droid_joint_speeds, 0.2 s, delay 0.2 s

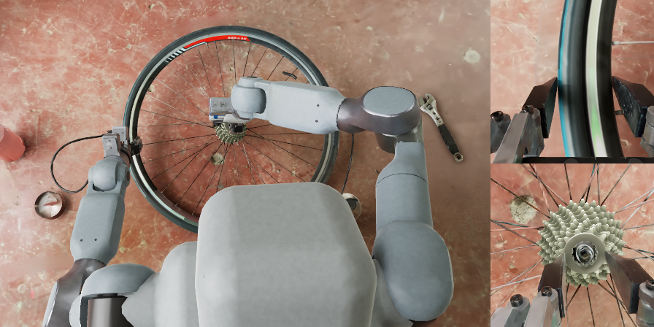R joints 6 78 -78 66 35 -41 -27, 520 43 142, 17 17 -97, 99 -1 17, 37. L joints 63 -60 -18 -74 -33 29 -4, 522 368 74, 64 2 -77, 1 -100 -1, 48. Camera -3 32 1432, 29 -2 -96, -6 -100 0

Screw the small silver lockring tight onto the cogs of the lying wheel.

[0.12, 0.04, -0.23, 0.05, 0.67, 0.00, 0.45, 0.75, 0.00, 0.00, 0.00, 0.00, 0.00, 0.00, 0.00, 0.69]
